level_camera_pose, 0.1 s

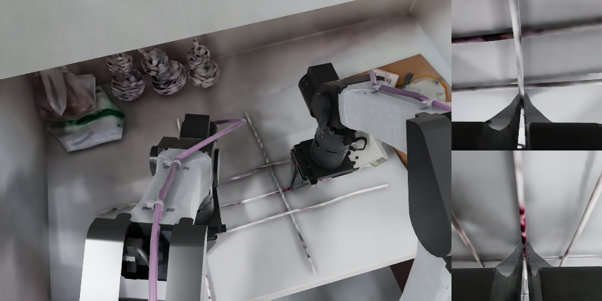R 135 737 359, -1 100 -1, 29 -1 -96, 3. L -42 737 238, 1 100 -1, 99 -1 14, 3. Camera 750, 0 86 51, 100 0 0
R534684340499600499529499404003 L490684309501600499599499514003

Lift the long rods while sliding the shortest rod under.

R535684340500600499527499404000 L489684310501600499599499514000
